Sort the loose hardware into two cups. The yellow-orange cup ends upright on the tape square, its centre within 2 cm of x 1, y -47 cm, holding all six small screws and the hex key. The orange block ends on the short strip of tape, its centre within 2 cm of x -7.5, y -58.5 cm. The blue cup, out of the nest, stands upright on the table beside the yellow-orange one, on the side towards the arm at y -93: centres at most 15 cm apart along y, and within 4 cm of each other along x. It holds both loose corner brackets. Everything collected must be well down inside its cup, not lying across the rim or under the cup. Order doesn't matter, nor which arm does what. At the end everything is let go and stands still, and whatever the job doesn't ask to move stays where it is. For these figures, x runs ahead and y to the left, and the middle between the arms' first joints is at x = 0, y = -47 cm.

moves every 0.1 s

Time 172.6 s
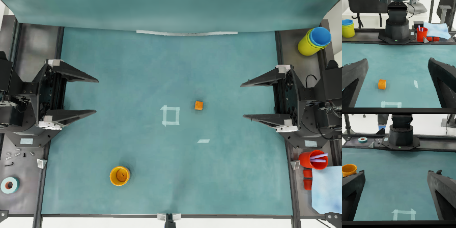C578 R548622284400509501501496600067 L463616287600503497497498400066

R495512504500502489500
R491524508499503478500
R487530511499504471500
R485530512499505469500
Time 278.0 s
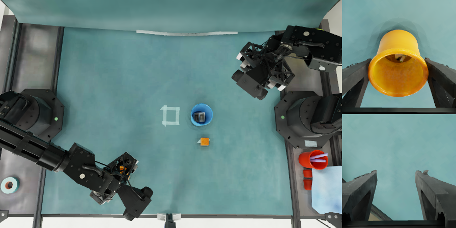C578 R570658311501600499426502567041 L465682241498600500435499424055

L501474505500502501490
L518469522500499500490
L535467538499494498490
L547477554499489497490
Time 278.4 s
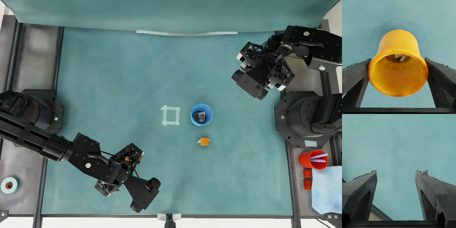C578 R570658311501600499426502567041 L471675249496600501437498422055

L551484560499488497490
L552491560499490498490
L551496559500491499490
L551496558500492500490
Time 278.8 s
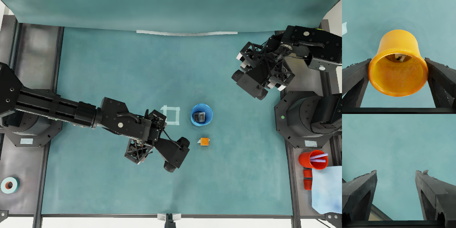C578 R570658311501600499426502567041 L488673268497600500446499416055

L551495558500493499490
L543500550500495499490
L536504541500497499490
L522512523
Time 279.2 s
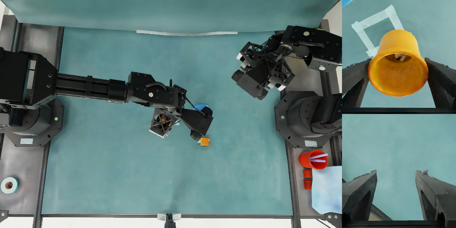C578 R570658311501600499426502567041 L504675287496600500453498412055

L513518511
L507511503
L505502500
L504496499
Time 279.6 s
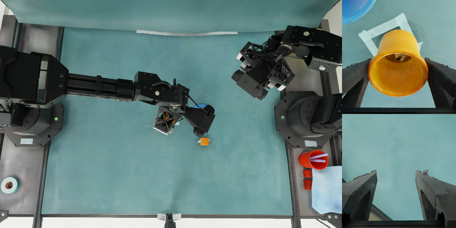C578 R570658311501600499426502567041 L506680289496600500452498412055

L503495499
L503495500
L503495499
L503495499
L503495500
L503495499
L503500499
L504505498
L503504498
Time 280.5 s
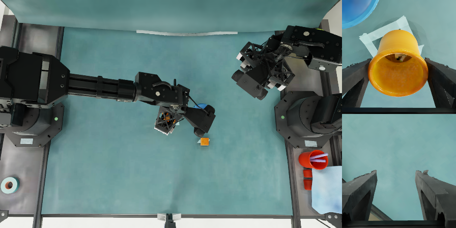C578 R570658311501600499426502567041 L507681289497600500452498412055

L501502498
L500499498500500499514
L500499498500500499512
L501499498500500499510
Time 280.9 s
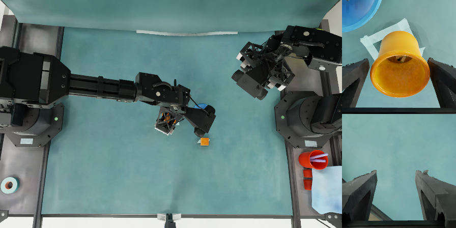C578 R570658311501600499426502567041 L507682289498600500452499412064

L499500498
L499484498500502500500
L499471498500503500500
L495454501500504499500
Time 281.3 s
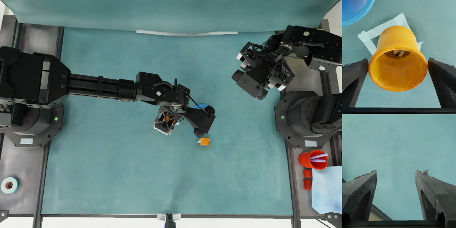C578 R570658311501600499426502567041 L506681289495600500451497413065

L492442504500504497500
L472449515500502496500
L453461525500500496500
L440477532500497497500
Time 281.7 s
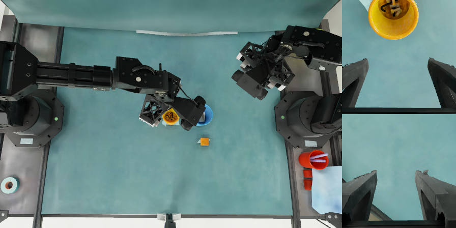C578 R570658311501600499426502567041 L495666294496600500448498415065

L437486534500496498500
L446491527500496499500
L456494520500496499500
L474496509
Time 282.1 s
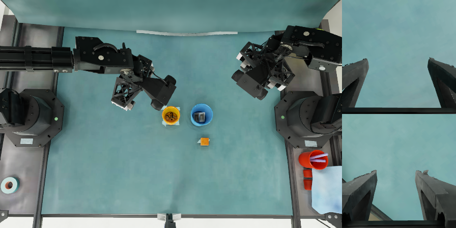C578 R570658311501600499426502567041 L478663304497600500452498412065

L489496504
L496498500
L498497499
L498497499
L498498499
L498498499
L498497499
L498497499
L498498499
L498497499
L498497499
L498497499
L498497499
L498497499
L498497499
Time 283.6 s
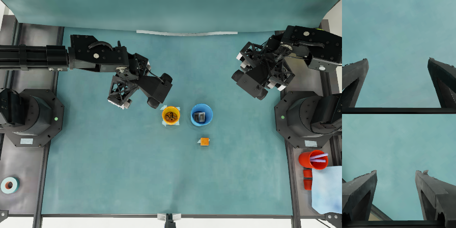C578 R570658311501600499426502567041 L477663305497600500452498412065

L498498499
L499498499
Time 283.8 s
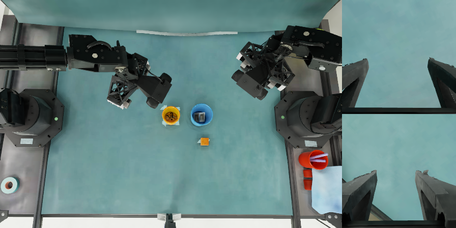C578 R570658311501600499426502567041 L476663305497600500452498412065

done
